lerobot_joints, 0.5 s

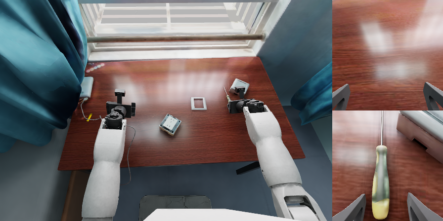R joints -6 -16 4 77 -7 -46 11, 633 -317 18, 58 7 -81, 13 -99 1, 51. L joints -6 8 0 -96 1 39 0, 592 284 94, 78 6 -62, -1 -99 -12, 89. Torso joints -201. Base. Head 0 61. Camera 158 61 824, 48 0 -88, 0 -100 0
{"right_j1.pos": -5.7, "right_j2.pos": -15.9, "right_j3.pos": 3.5, "right_j4.pos": 77.3, "right_j5.pos": -6.9, "right_j6.pos": -46.2, "right_j7.pos": 10.6, "right_grip.pos": 57, "left_j1.pos": -6.3, "left_j2.pos": 7.7, "left_j3.pos": 0.5, "left_j4.pos": -96.4, "left_j5.pos": 0.6, "left_j6.pos": 39.0, "left_j7.pos": 0.3, "left_grip.pos": 99, "t1.pos": -200.6, "forward.pos": 0.0, "left.pos": 0.0, "turn_left.pos": 0.0, "pan.pos": 0.0, "tilt.pos": 61.4}

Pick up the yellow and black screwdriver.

{"right_j1.pos": -5.8, "right_j2.pos": -15.7, "right_j3.pos": 3.5, "right_j4.pos": 76.9, "right_j5.pos": -6.8, "right_j6.pos": -46.1, "right_j7.pos": 10.6, "right_grip.pos": 7, "left_j1.pos": -6.3, "left_j2.pos": 7.7, "left_j3.pos": 0.5, "left_j4.pos": -96.4, "left_j5.pos": 0.6, "left_j6.pos": 39.0, "left_j7.pos": 0.3, "left_grip.pos": 99, "t1.pos": -200.6, "forward.pos": -0.1, "left.pos": 0.0, "turn_left.pos": 0.0, "pan.pos": 0.0, "tilt.pos": 61.5}
